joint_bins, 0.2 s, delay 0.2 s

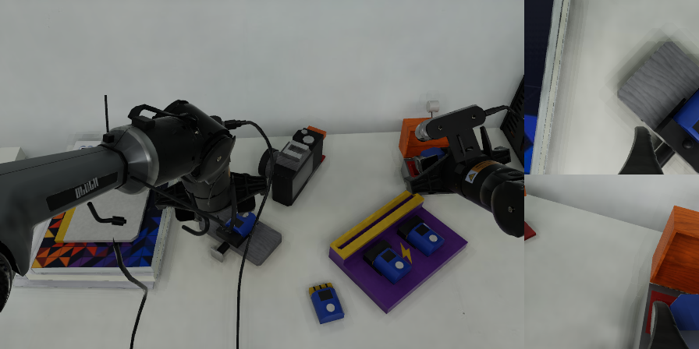R joints 11 110 -52 1 -23 -10, 482 -211 88, 84 15 -52, 25 -96 14, 33. L joints -31 110 -80 16 46 -47, 401 114 79, 34 1 -94, 12 -99 3, 54. Camera 6 29 581, 67 3 -74, 0 -100 -4

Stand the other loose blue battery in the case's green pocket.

126 130 128 130 124 130 55 128 128 128 128 128 128 138
